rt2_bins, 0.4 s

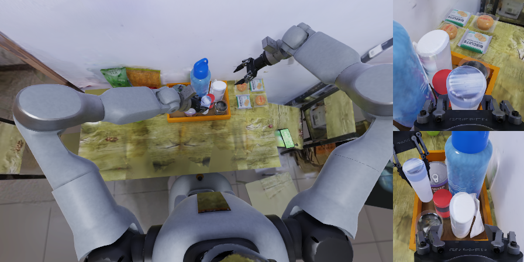R 613 -205 233, 5 57 -82, 100 -8 0, 69. L 515 -51 155, 25 -59 -77, -92 -39 0, 49. Camera 160 34 957, 25 -3 -97, -8 -100 1

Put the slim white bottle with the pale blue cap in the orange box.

0 128 128 128 128 128 128 82 132 128 115 128 128 128 146
